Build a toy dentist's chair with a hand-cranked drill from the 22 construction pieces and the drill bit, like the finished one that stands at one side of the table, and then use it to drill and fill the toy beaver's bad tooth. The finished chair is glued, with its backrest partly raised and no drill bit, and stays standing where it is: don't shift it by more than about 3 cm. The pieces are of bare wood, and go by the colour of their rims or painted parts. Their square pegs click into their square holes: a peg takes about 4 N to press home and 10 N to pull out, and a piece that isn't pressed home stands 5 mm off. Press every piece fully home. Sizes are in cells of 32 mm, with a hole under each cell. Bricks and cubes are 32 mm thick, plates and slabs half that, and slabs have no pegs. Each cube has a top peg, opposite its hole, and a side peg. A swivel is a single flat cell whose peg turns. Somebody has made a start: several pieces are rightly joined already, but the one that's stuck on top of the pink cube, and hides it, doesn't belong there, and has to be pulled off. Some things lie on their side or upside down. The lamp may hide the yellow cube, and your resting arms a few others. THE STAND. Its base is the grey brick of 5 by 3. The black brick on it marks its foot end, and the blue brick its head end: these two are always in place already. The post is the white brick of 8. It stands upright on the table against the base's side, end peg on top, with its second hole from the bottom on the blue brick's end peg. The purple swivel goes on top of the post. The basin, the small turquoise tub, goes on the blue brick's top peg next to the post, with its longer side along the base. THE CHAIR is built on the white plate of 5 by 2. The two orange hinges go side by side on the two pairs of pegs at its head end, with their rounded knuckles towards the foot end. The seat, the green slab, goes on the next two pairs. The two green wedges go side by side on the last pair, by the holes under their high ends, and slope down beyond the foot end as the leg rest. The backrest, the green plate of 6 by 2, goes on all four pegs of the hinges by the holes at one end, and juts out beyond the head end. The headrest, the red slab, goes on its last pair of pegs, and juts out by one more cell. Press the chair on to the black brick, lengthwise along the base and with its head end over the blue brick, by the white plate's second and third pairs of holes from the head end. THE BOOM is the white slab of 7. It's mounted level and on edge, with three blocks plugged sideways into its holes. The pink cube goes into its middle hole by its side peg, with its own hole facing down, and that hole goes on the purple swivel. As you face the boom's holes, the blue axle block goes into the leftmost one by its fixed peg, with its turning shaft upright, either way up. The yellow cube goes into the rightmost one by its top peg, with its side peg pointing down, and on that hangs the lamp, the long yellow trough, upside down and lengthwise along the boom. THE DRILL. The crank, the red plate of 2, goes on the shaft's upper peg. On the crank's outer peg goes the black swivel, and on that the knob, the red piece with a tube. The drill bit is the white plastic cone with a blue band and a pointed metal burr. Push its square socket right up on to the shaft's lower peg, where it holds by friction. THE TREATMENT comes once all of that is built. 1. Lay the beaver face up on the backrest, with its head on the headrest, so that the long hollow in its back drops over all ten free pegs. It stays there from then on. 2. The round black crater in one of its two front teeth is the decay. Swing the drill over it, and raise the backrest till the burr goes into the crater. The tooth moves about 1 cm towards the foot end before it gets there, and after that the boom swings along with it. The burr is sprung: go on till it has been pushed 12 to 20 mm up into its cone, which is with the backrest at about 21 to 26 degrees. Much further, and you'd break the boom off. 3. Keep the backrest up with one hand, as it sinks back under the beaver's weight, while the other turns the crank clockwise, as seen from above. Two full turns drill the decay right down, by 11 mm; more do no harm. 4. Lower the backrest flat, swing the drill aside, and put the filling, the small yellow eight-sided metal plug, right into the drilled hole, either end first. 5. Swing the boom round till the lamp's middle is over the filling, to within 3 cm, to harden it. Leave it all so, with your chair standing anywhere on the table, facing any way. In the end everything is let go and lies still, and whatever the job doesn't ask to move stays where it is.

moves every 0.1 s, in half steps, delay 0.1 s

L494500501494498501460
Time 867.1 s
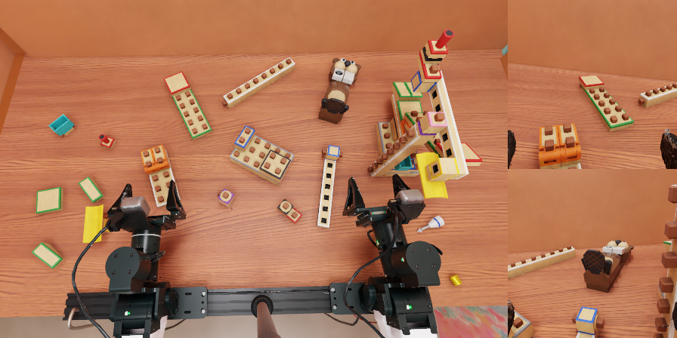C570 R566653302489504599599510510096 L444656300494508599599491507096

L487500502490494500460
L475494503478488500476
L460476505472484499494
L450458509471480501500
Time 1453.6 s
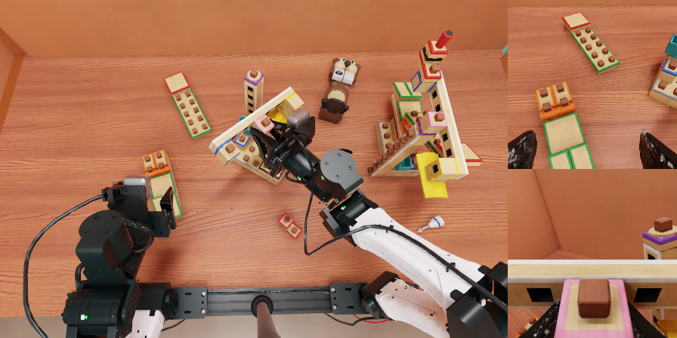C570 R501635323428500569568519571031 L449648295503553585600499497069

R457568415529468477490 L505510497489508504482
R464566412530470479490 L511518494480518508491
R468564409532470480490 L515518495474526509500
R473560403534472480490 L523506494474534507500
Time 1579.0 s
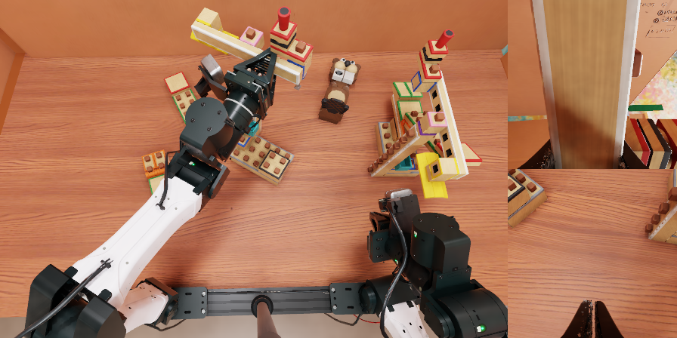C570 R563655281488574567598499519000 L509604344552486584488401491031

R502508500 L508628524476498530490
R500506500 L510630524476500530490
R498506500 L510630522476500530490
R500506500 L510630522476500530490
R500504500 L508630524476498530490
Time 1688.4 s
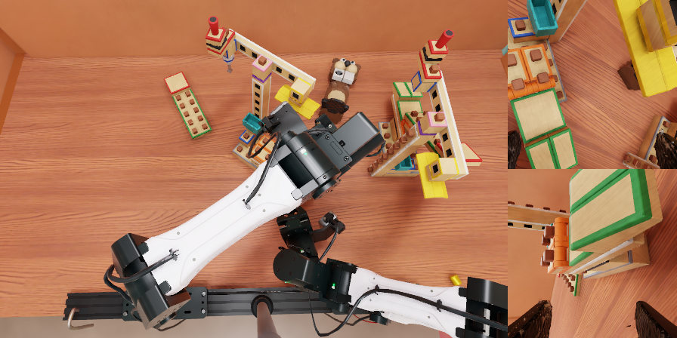C570 R521674294483532593529592473050 L524638319503578563577458549089

L446426514499522508500
L444430508498522510500
L444436506498522512500
R491494502499496496534 L443438501498524512500
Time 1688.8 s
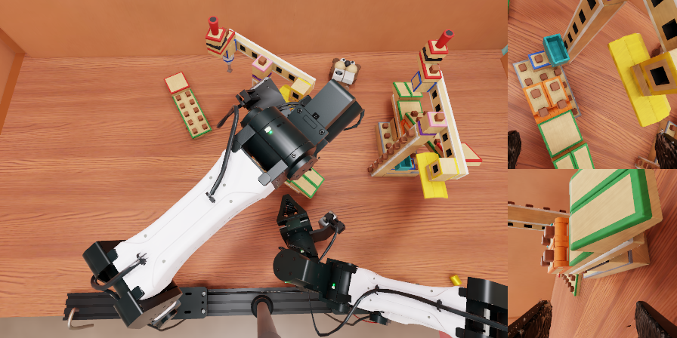C570 R521674294483532593529592473050 L513627322502579562582464544089

R482488507500494490534 L442438497498524510500
R474480509500492488515 L442440495498524510500
R458468519499488482500 L441440489500524510500
R451464523500486476500 L438444484500524510500
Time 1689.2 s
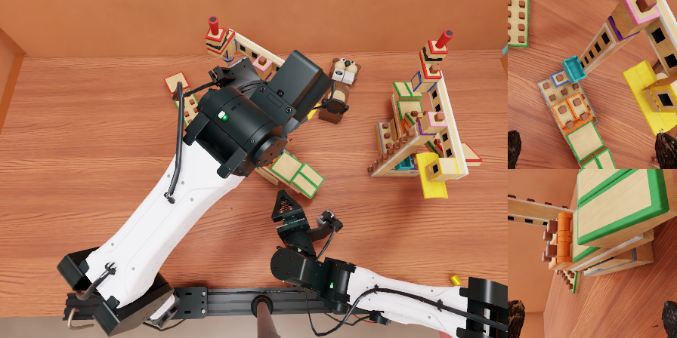C570 R519673295482533593533591474083 L502618322501580561588470537089

R444460526501484474500 L438448482498524512500
R442466528500480469500 L435456478500526512500
R442472530500478465500 L433466475504528513500
R444478528500478467500 L435476469502528513500
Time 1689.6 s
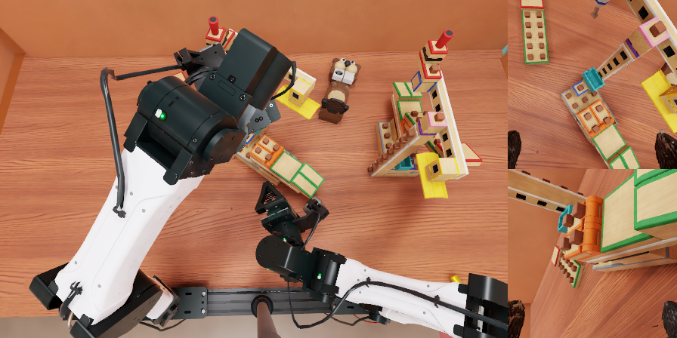C570 R511667299481536591546585476083 L490610319501579561592476530089

R443484530502478466500 L436498464501530516500
R441490534502478466500 L438520464500532520500
R443492534502478466500 L442532463500532522500
R442492536502476468500 L445540459500532524500
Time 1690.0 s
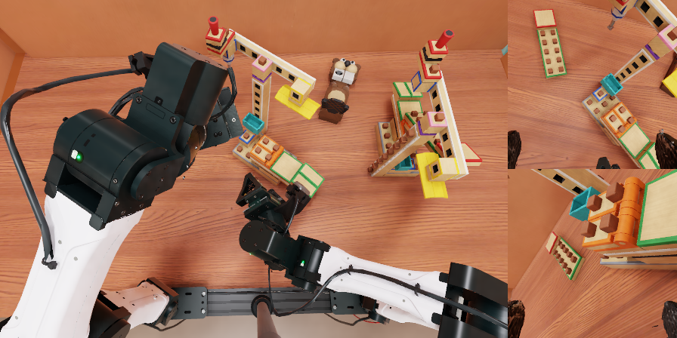C570 R503666304479539590561577481083 L477606314502576565596481519089

R442494538502476468500 L447546456501532525500
R444498536502476468500 L449550456501532525500
R442500538504474468500 L453558457501532525500
R444502540504474466500 L459564458501532525500
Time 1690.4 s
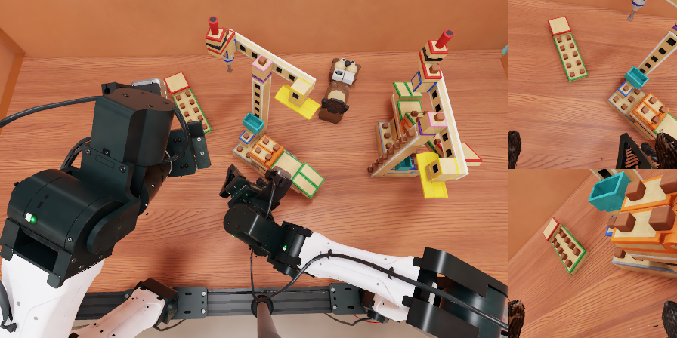C570 R494666310476542588574566488083 L466611306501572570599491508089

R444502540504474468500 L465570459499532526500
R443502542506474469500 L471576460499530526500
R445504545506474469500 L472580462501530527500
R447506545506474471500 L474582465501528527500
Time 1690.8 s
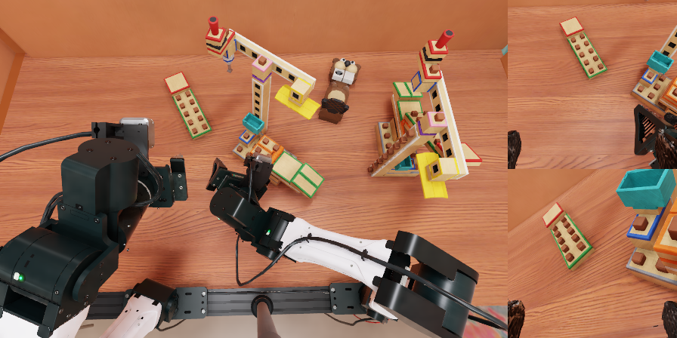C570 R487668316474544586584554498083 L457619299500568573600503498089

R446508547506474471500 L480586468501528529500
R446508547506472471500 L483588470501528529500
R448510547507472471500 L485592473499528528500
R450516550508470469500 L486592477501526527500
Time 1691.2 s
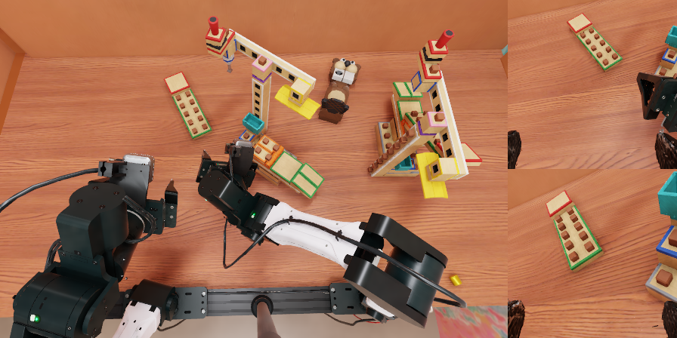C570 R479670324471546584591541509083 L451630293497563578598517490089

R449520554508470469500 L491594482502524523500
R454518548507472473500 L497586485500522520500
R454522552509470471500 L503570496499514506500
R451530556510468469500 L507554507503508493500
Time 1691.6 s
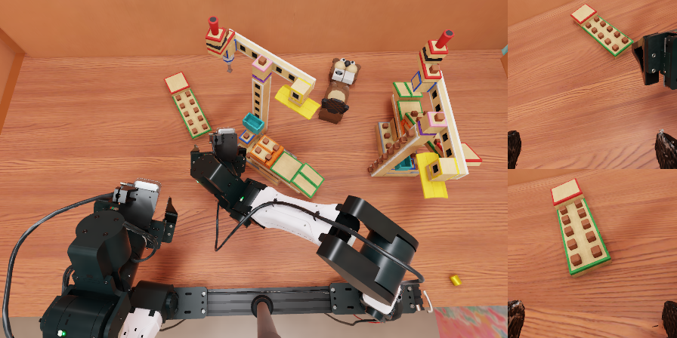C570 R473674331469549582594526521083 L447643289495559581594529485089

R459526547509472475500 L511544508500504488500
R463534544508474477500 L515534509500500478500
R464534542510474479500 L515524515502496470500
R466532538508476481500 L515520515500494469500
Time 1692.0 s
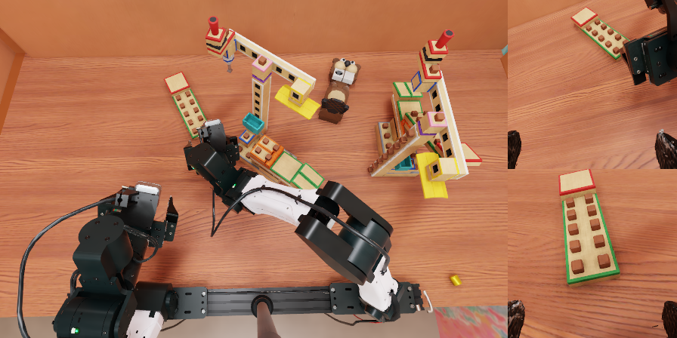C570 R468680339466550580594513532083 L447646291496555583596526488089

R476534532505480483500 L516522513498494467500
R476524530507482487500 L516522513498494467500
R476520528506484489500 L514526513496494467500
R482514521505488493500 L515526509495496473500
